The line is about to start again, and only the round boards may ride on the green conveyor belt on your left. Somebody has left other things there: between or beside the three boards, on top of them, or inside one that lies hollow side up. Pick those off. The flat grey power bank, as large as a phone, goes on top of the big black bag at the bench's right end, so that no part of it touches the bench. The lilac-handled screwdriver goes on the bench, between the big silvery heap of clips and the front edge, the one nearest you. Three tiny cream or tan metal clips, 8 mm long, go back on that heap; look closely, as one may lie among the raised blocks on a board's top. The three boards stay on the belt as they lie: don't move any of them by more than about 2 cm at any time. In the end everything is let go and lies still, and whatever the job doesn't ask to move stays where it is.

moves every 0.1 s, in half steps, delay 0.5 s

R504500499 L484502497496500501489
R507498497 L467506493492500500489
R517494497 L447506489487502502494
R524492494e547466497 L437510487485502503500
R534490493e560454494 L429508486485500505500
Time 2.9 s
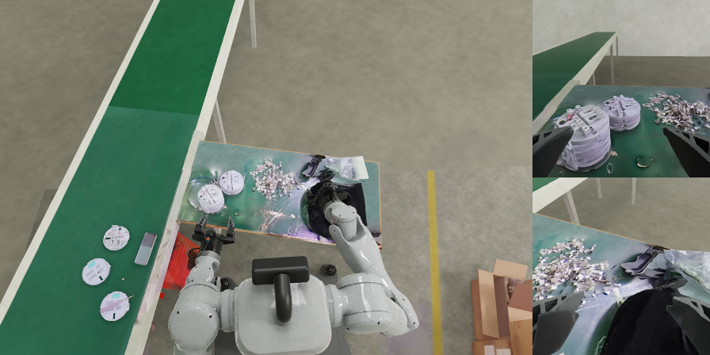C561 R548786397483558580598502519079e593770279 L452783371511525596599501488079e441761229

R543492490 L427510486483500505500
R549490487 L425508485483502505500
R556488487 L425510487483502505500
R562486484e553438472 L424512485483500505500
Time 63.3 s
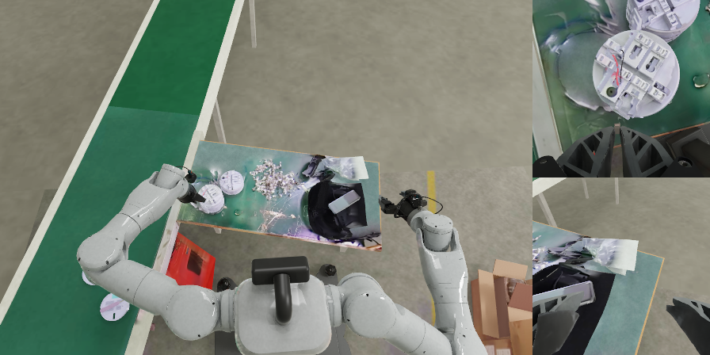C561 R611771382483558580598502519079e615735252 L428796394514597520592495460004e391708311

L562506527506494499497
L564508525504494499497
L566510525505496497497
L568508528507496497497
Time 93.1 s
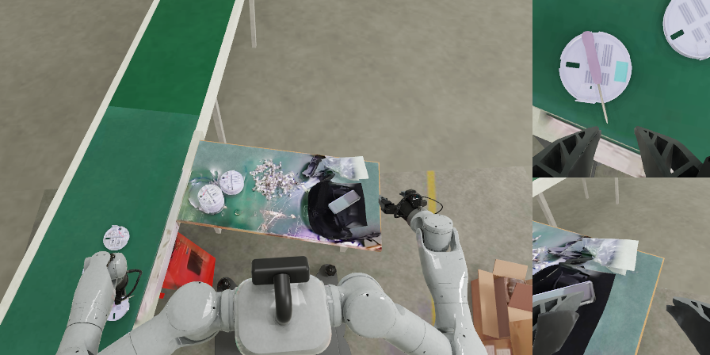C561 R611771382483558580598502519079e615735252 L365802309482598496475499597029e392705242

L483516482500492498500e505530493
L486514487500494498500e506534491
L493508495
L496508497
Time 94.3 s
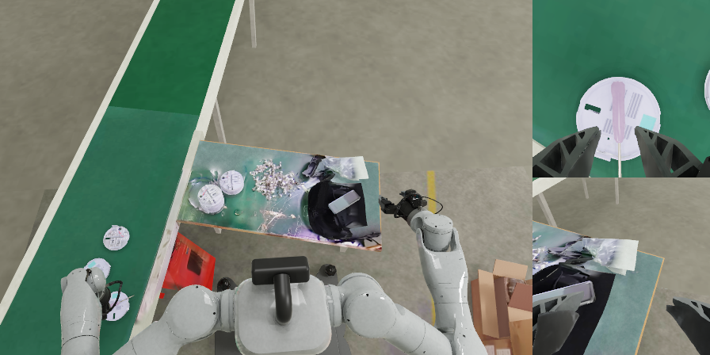C561 R611771382483558580598502519079e615735252 L351810298485599493458500591029e394715238

hold
hold
hold
L498516500500496500500
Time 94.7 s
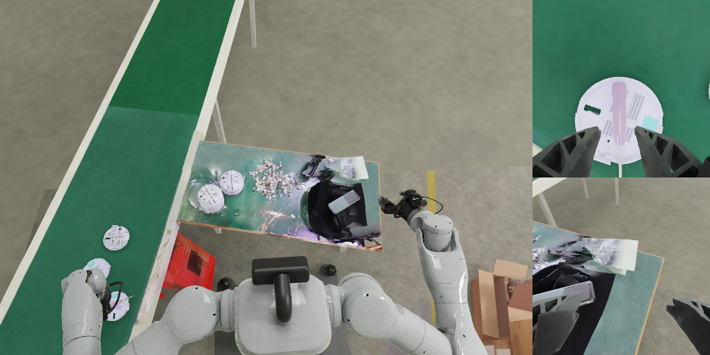C561 R611771382483558580598502519079e615735252 L352811298486599493458500591029e395716238

L498530502
L502532500
L502530500
L502524500e504528503
L502516502e506530499
L503508505500498498470
L502502500500498500470
L502500500500500500485
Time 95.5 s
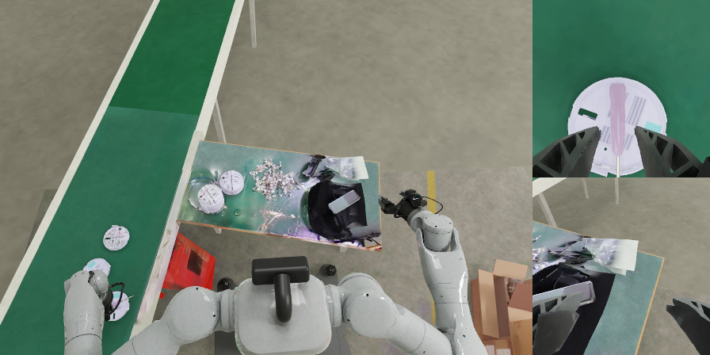C561 R611771382483558580598502519079e615735252 L351817298485599494457499590029e394718239

L502500500500500500486
L502500500500500500486
L502500500500500500486
L500490500
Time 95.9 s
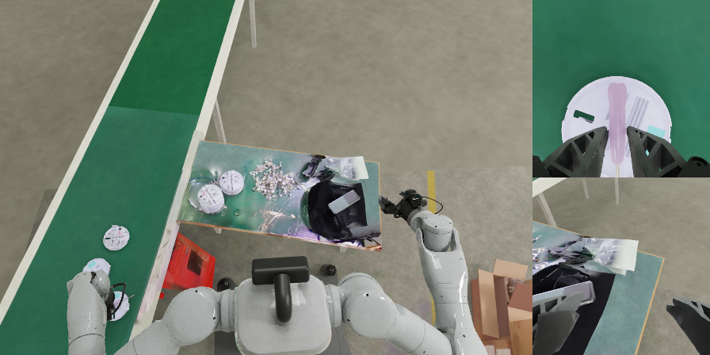C561 R611771382483558580598502519079e615735252 L351819298486599493456500590015e394721239

L500482500
L500470500
L500462500
L498476502
L500492502
hold
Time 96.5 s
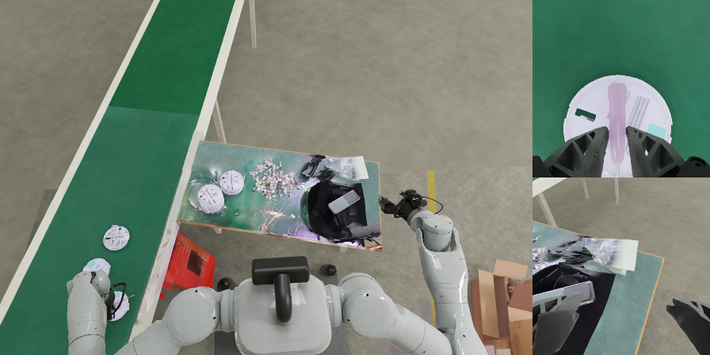C561 R611771382483558580598502519079e615735252 L351818298486599493456500590014e394721239

hold
hold
hold
hold
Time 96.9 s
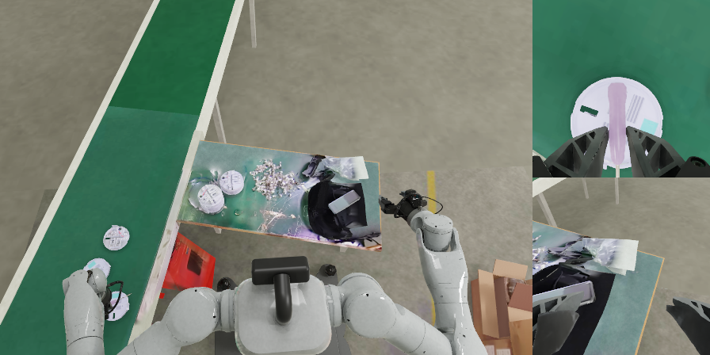C561 R611771382483558580598502519079e615735252 L351813298485599493456499590014e395720238

hold
L504484503
L505468507
L513460527500504500490
L523460539500506500490
L532470555502508500490
L535478560502510500490
L538486563502510498490e477484534
L538490563502510498490e476482540
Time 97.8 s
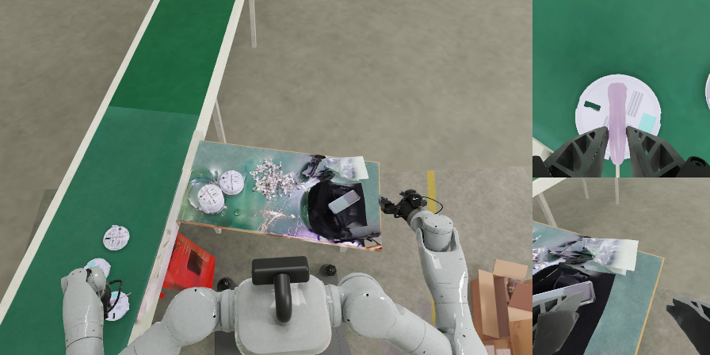C561 R611771382483558580598502519079e615735252 L352809299486599493456500590014e395720237

L537494558500510502490
L539494561500508500490
L541496559500510498490
L539494559500510500490
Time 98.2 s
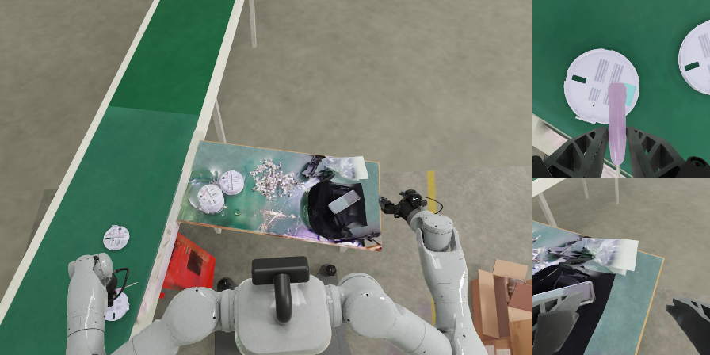C561 R611771382483558580598502519079e615735252 L359804309486599494461500592014e393719241

L541494559500510500490
L541494561500510500490
L539496561500508500490
L539496561500508500490
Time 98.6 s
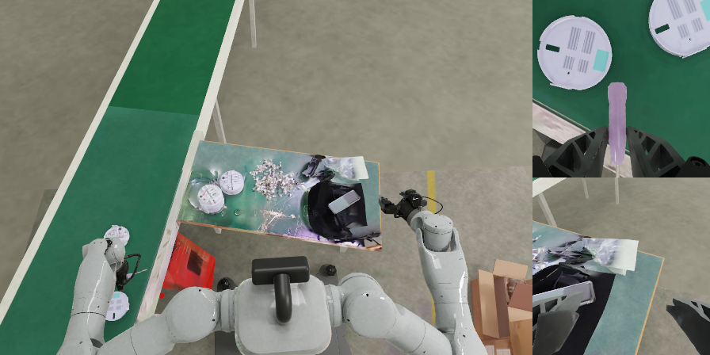C561 R611771382483558580598502519079e615735252 L367802322486599495467500594014e388716250

L535494558500510500490
L535494560500510500490
L537494560502508500490
L537494560502508500490
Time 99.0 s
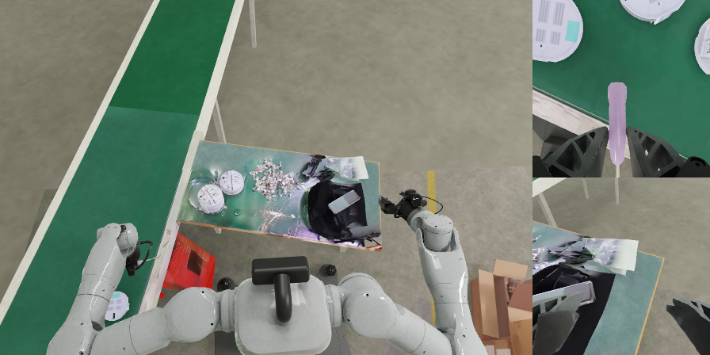C561 R611771382483558580598502519079e615735252 L375801334486599496473500596014e385715260

L539494559500510500490
L539494559500510500490
L539496559500508500490
L540496557502508500490
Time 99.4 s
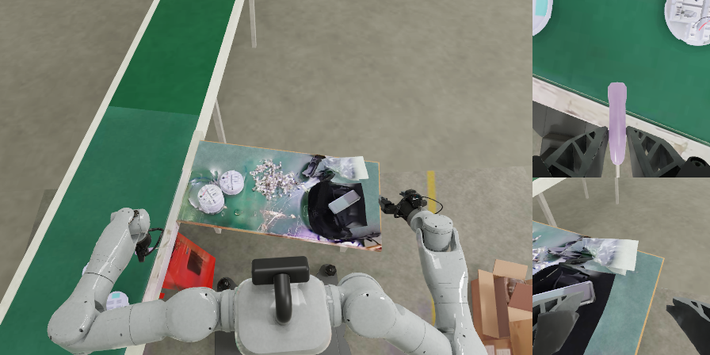C561 R611771382483558580598502519079e615735252 L383800345486599497480500598014e383713272

L542496553502510500490
L544496554500510500490
L549496553500510500490
L549496551500510500490
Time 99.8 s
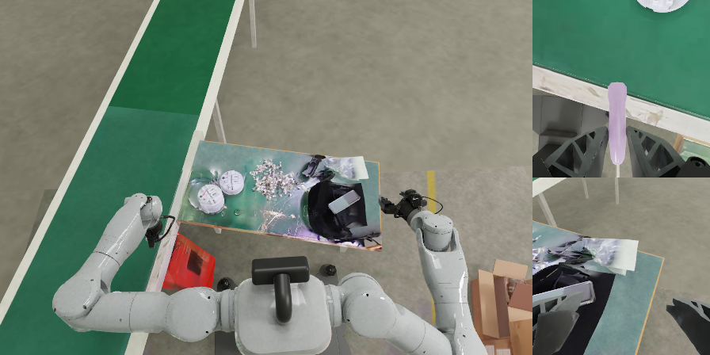C561 R611771382483558580598502519079e615735252 L392799357487599498487500599014e383711285

L552496547500512498490
L554496545500512498490
L557496540500512500490
L559496540500512500490e524524545
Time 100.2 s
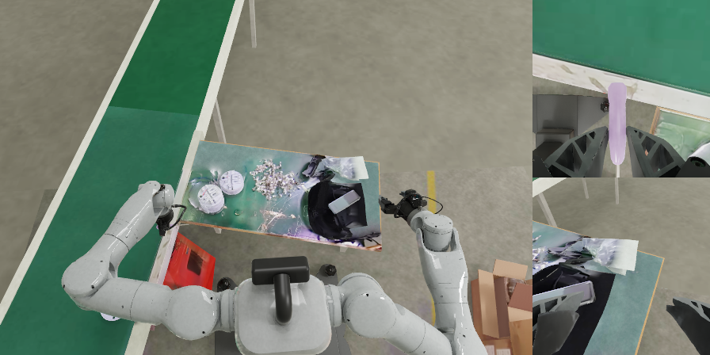C561 R611771382483558580598502519079e615735252 L401798368487599499494500600014e385710297

L560498534500514498490e523530539
L565500531501514496490
L567500524500514500490
L567498520500514500490
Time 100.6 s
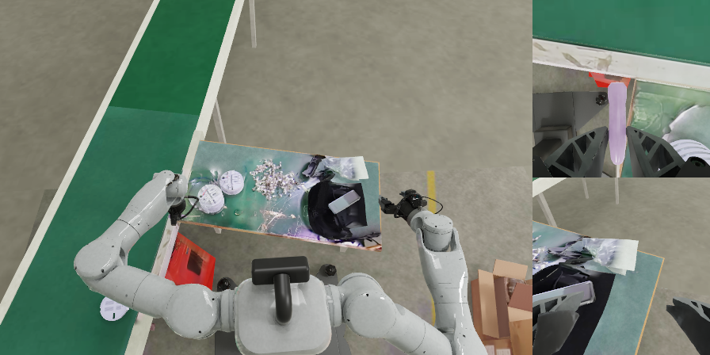C561 R611771382483558580598502519079e615735252 L412797378488599500503500600014e389712308

L569498512500514500490e525522529
L568500505500514500490e523526527
L575504501501516496490
L573506502500516498490
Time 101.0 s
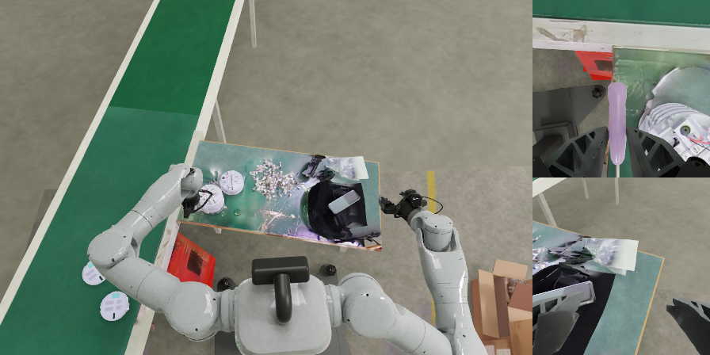C561 R611771382483558580598502519079e615735252 L425796384489599501512500599014e394715316

L573506504500514500490
L571510504500514500490
L567514501500516500490
L567514501500516500490e535524527
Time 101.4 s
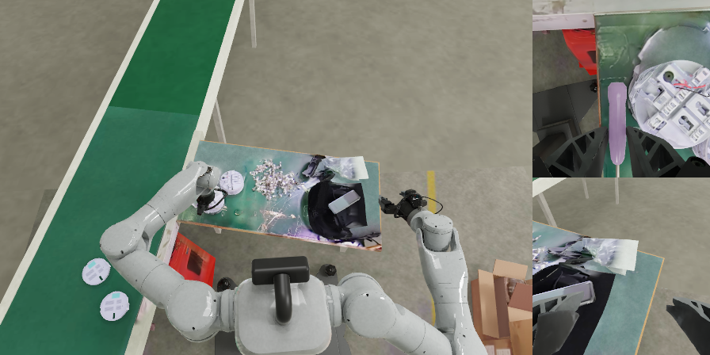C561 R611771382483558580598502519079e615735252 L439796386489599502523500597014e399718323

L569516503500514498490e540526526
L571518502498514498490
L569518503500514500490
L569520503500514500490
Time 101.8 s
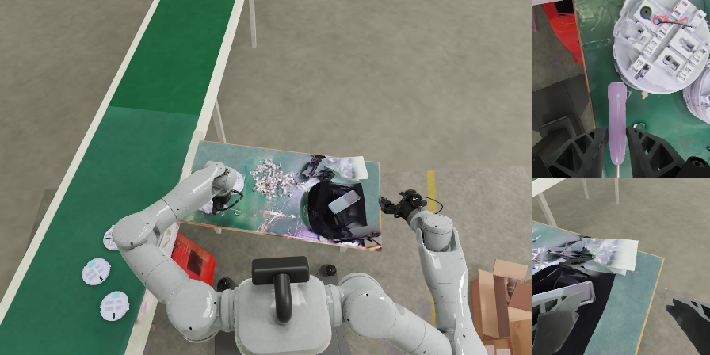C561 R611771382483558580598502519079e615735252 L454798386490599503534500594014e405720329

L565524503500514500490
L565526503500514500490
L565526503500514498490
L565526503500514498490
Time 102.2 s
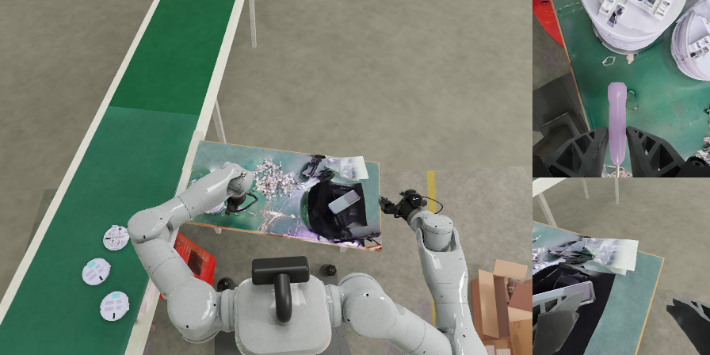C561 R611771382483558580598502519079e615735252 L468801386492600504543500590014e413724335

L561530502500514500490
L555530503500512500490
L536522503500508500490
L524522503500506500490
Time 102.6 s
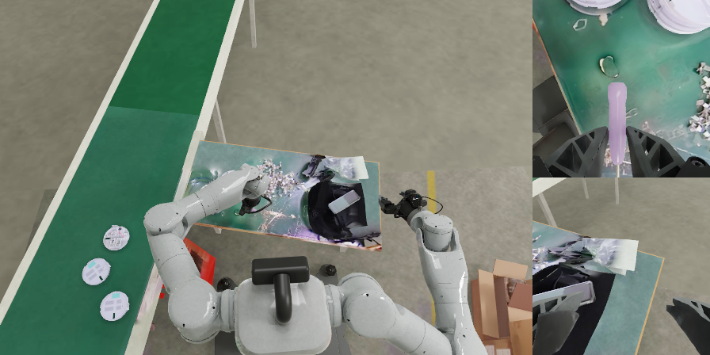C561 R611771382483558580598502519079e615735252 L482805386493600504552500585014e423727340

L522526502
L520526502500504502490
L516520503
L507512504
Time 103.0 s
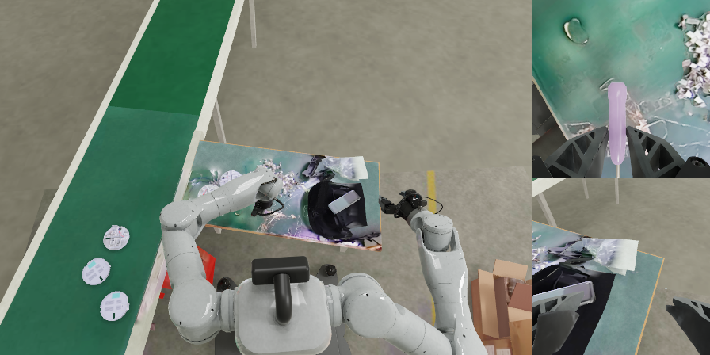C561 R611771382483558580598502519079e615735252 L494810387494600505560500580014e432730343

L504512501
L504514503502502500490
L504516501
L502516500
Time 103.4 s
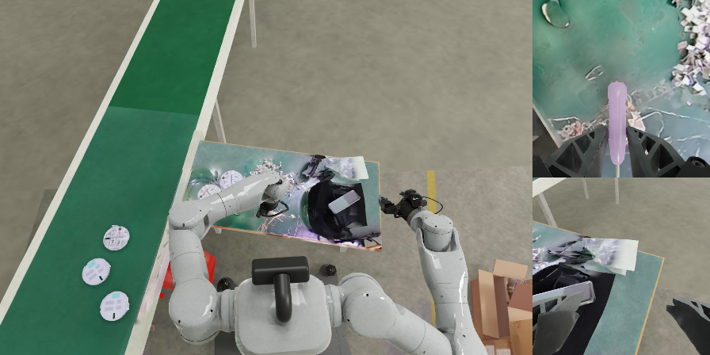C561 R611771382483558580598502519079e615735252 L498815387494600504562500578014e436732344

L504516503
L504512503
L502506502
hold
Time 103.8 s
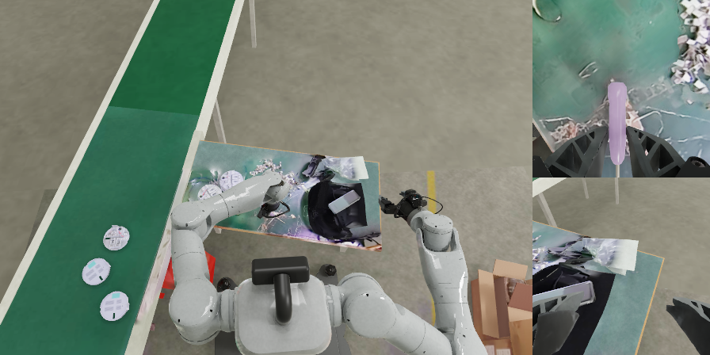C561 R611771382483558580598502519079e615735252 L499817387494600505563500578014e438733344

hold
hold
hold
hold
